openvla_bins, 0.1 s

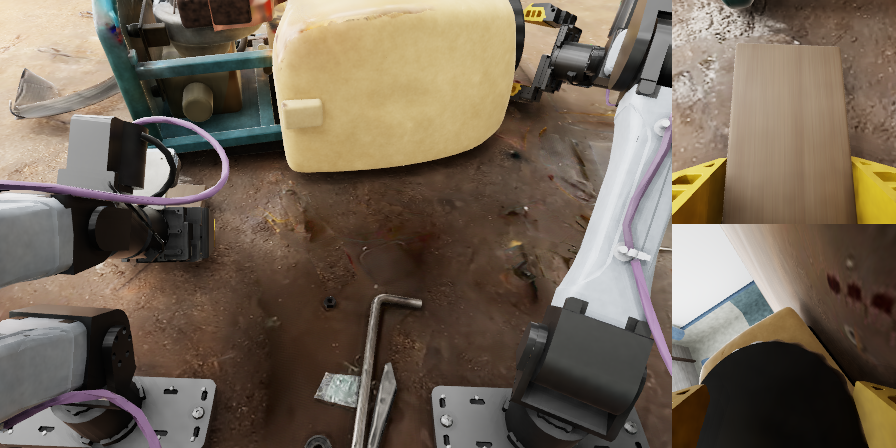R 298 -289 793, -68 -39 62, -21 92 34, 93. L -215 13 609, -1 4 100, 100 -2 1, 71. Camera 498, 0 -65 -76

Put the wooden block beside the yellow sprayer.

128 128 128 127 128 128 255 128 126 126 128 128 128 143
